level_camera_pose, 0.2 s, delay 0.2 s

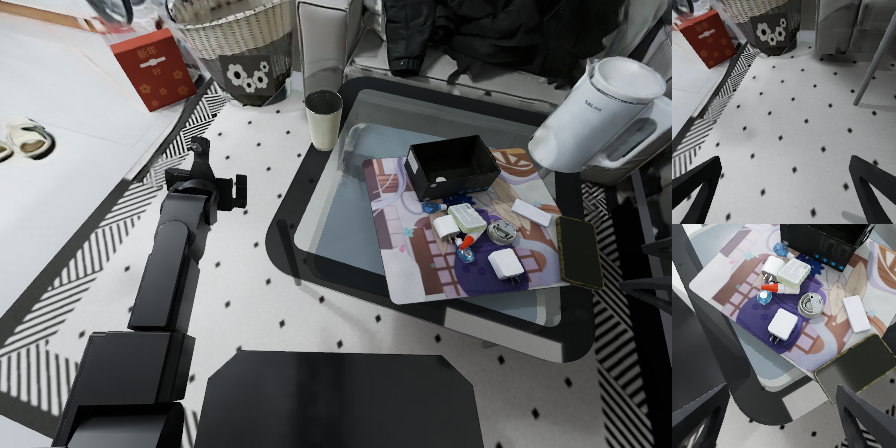R 437 387 154, -39 81 43, 74 1 67, 82. L -247 509 400, -9 54 84, 99 15 1, 99. Base. Camera 581, 1 87 49, 100 -2 0
R609597288461581543574501567082 L438627350491554584599515501099 B500500500

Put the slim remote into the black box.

R609597288460581543574501567081 B519495506
